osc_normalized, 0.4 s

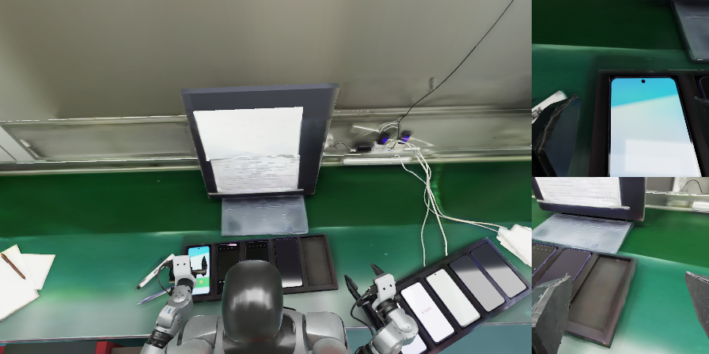R 168 -276 171, 88 39 -26, 39 -92 -7, 80. L 251 235 67, 89 4 -46, 6 -100 2, 79. Camera -113 -19 1086, 56 1 -83, -1 -100 -2

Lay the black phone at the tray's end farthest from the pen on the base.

[0.000, 0.000, 0.000, 0.000, 0.000, 0.000, -1.00, 0.004, -0.002, 0.005, 0.010, -0.007, -0.005, -1.00]
